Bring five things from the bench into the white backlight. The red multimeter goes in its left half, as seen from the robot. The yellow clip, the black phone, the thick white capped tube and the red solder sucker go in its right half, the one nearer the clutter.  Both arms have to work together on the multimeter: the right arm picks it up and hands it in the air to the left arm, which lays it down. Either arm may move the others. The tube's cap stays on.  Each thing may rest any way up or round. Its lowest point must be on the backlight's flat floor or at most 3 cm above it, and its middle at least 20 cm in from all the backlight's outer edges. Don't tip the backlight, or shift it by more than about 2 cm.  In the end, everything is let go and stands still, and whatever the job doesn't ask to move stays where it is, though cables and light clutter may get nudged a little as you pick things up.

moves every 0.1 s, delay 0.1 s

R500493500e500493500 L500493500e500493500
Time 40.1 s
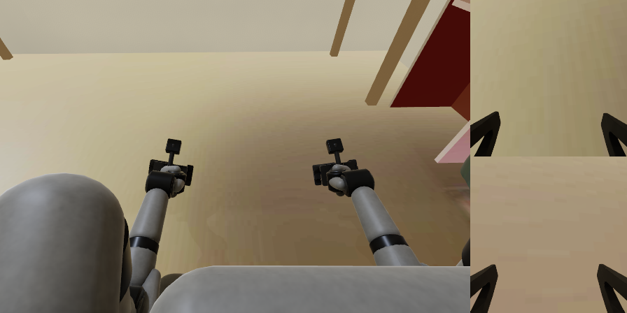C546 R585655383513567573598479501089e575602266 L447655384489564576598520498089e457602265

R500487500e500486500 L498487499e499486500
R500480500e500481500 L498481499e499481499
R500478500e499479500 L498480499e500479500
R500478499e499477499 L496481497e500476500
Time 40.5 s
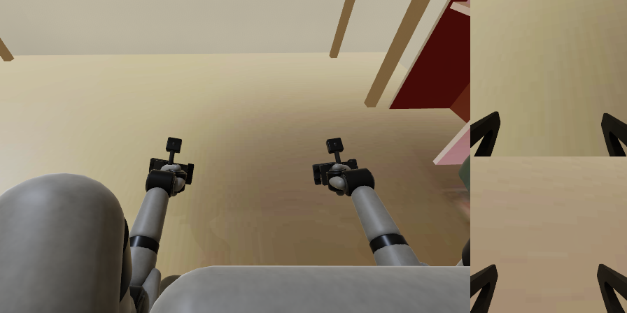C546 R586655384513567573598480501089e577602267 L449654385489564576598519498089e458602266

R499479499e500477499 L496479498e499477499
R500480499e500478499 L497479498e499477500
R501480499e500478499 L497480498e499477500
R500479499e500478499 L496480498e499477500
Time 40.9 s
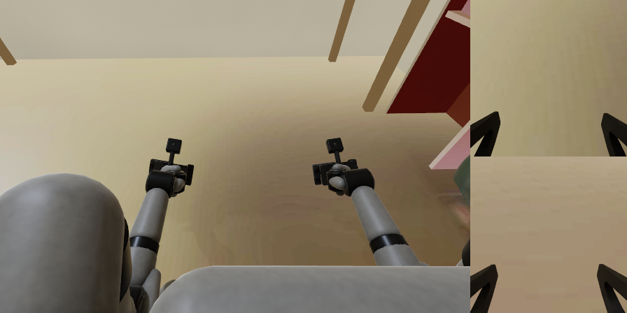C545 R582653387512567573598480502089e574600270 L445653387489564576598519498089e455601268

R500479499e500478499 L496479499e499477500
R501479499e500478499 L496479499e499478500
R501479499e500478499 L496480498e499478500
R500479499e499478499 L497480498e499478499
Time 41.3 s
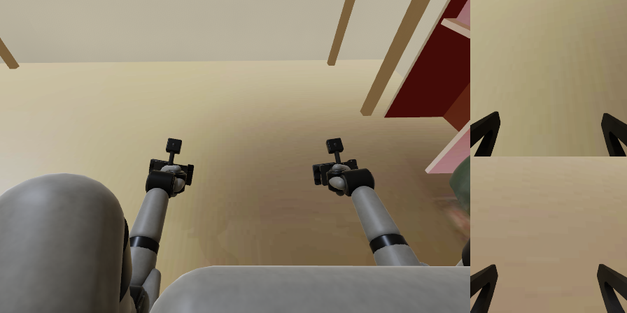C546 R580655386512567573598480503089e573602269 L444654385488564576598519499089e455602266

R500478499e499478499 L496479498e499477500
R500479499e500478499 L496479499e499477500
R500479499e500478499 L496479499e499477500
R500479499e500478499 L496480498e499478500
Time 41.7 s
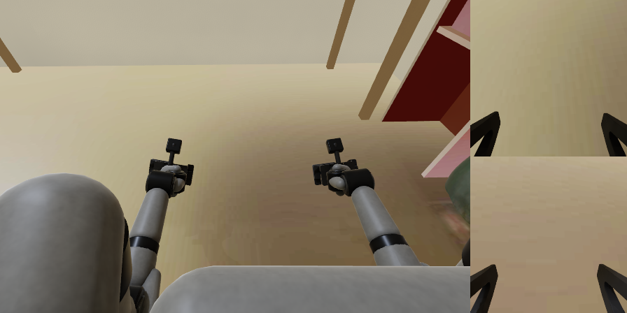C546 R584653386513567573598480501089e574600268 L447652386489564576598519498089e456600267

R500479499e500478499 L496480498e499478499
R501479499e500478499 L496480498e499478499
R500479499e499478499 L496479499e499477500
R500479499e499478499 L496479499e499477500
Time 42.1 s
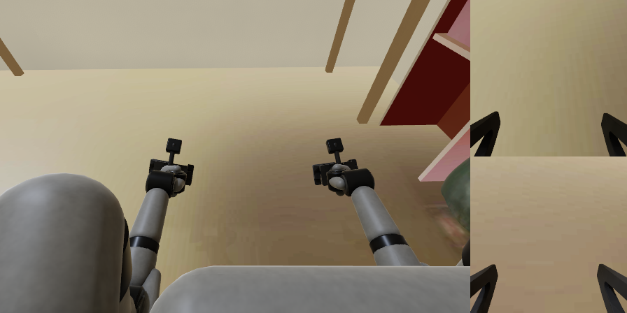C546 R582655383514567573598480501089e572602266 L445655384490564576598519497089e454603266

R500479499e500478499 L497479499e499478500
R500479499e500478499 L498479499e499478499
R500479499e500478499 L498479499e499478499
R500479499e499478499 L497479499e500478499
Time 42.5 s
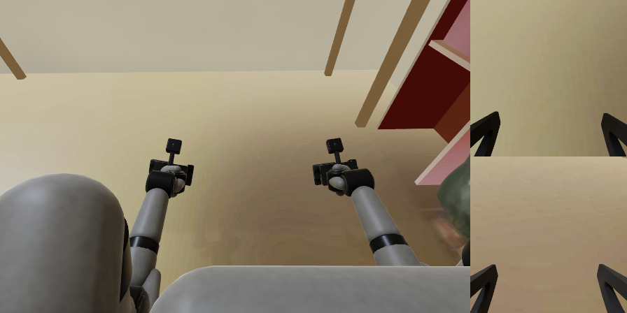C546 R588657384514567573598480500089e577604267 L451657386490564576598519497089e458605267

R500479499e499478499 L497479499e499477499
R500479499e500478499 L498479499e499477499
R500479499e500478499 L498479499e499477499
R500479499e500478499 L497478499e500478499
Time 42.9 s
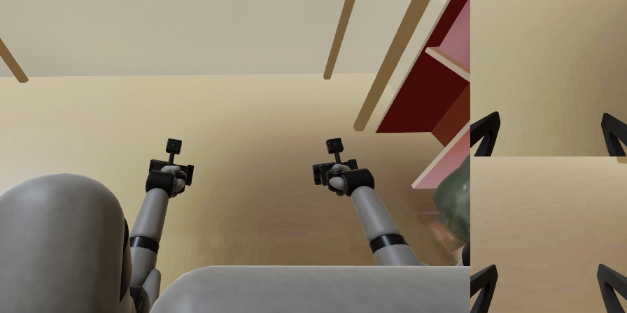C546 R586653383513567573598480501089e576600266 L449653384489564576598519497089e458601266

R500479499e500478499 L497478499e500478500
R500479499e500478499 L498479499e499477500
R501479499e500478499 L498478499e499477500
R501479499e500478499 L497478499e499477500
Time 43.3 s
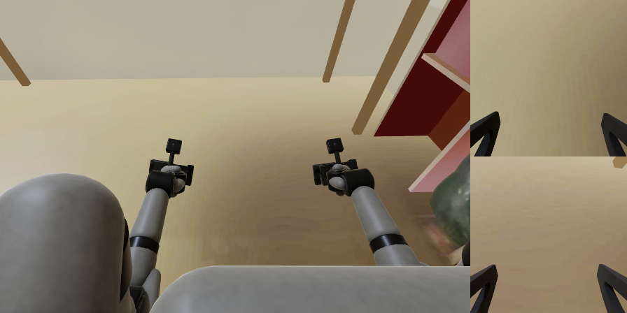C546 R585658382513567573598480501089e575605265 L448658383489564576598519497089e457606264

R500479499e499478499 L497479499e500478500
R500479499e499478499 L498479499e500478500
R500479499e500478499 L498478499e499478500
R500479499e500478499 L498478499e499478500
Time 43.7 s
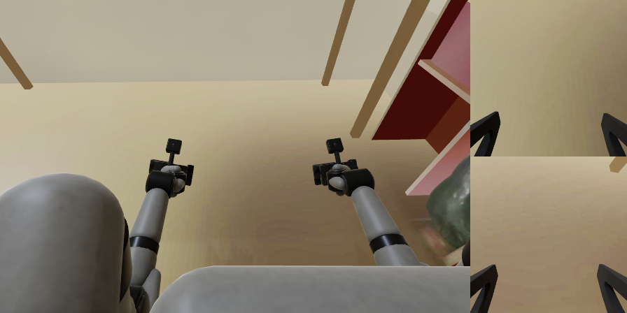C546 R585654386513567573598480501089e575601268 L448654386489564576598519498089e457602268

R500479499e500478499 L497479499e499477500
R500479499e500478499 L497478499e499477500
R500479499e500478499 L497478500e499477500
R500479499e500478499 L498478499e500478500
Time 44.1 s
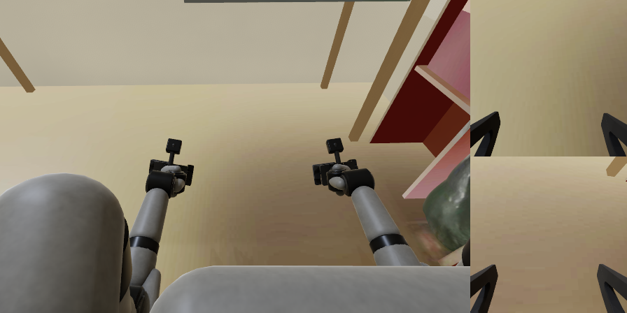C546 R586654383514567573598480500089e575601265 L449654384490564576598519497089e457601265

R500479499e500478499 L498478499e500478500
R500478500e500478500 L498479499e499478500
R500478500e500478500 L497478499e499477500
R500478500e499478500 L497478499e499477500
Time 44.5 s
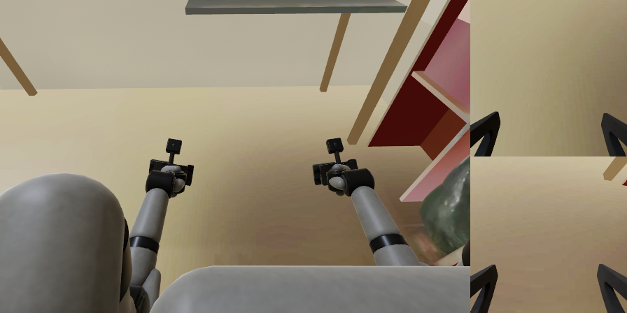C545 R584653386513567573598480501089e574600269 L447653387489564576598519497089e456601268

R500478500e500478500 L498478499e500477500
R501478500e500478500 L498478499e500478500
R501478499e500478500 L497478500e500478500
R500478499e500478500 L497478500e499477500
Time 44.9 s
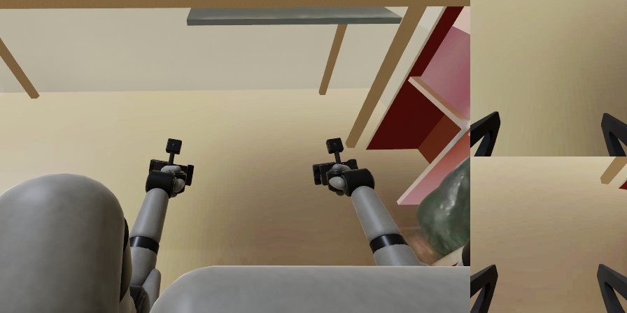C546 R584653386513567574598480502089e575600268 L447653385489564576598519498089e457600267

R500478499e500478500 L498478499e499477500
R500479499e500478500 L498479499e499478499
R500479499e500478500 L497479499e499478500
R500479500e500478500 L497479499e499478500
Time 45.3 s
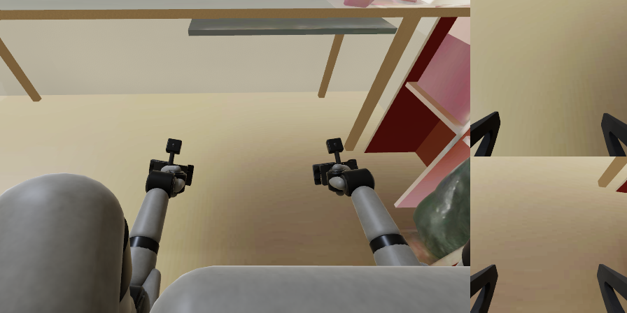C546 R584652387512567574598480502089e576599269 L447652385488564576598519499089e458599267

R500478500e499477500 L498478499e500477500
R500478500e500477500 L498478499e500477500
R500478500e500477500 L497478499e499477499
R500478500e500478500 L497479499e499478500
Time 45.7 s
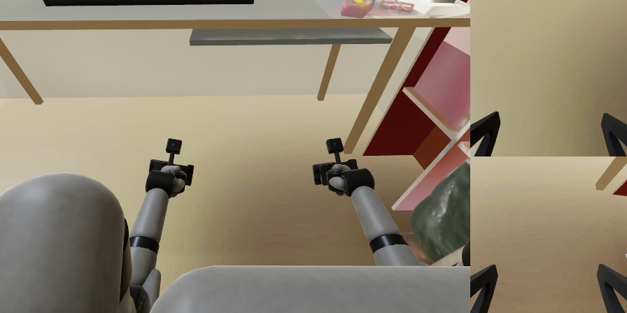C545 R585651386512567574598480502089e577599269 L448651385488564576598519499089e458599267

R500484500e500484500 L498485499e499484500
R500491500e500491500 L498492499e499491500
R500496500e500496500 L497497499e500496500
Re500497500 L497499499e500497500
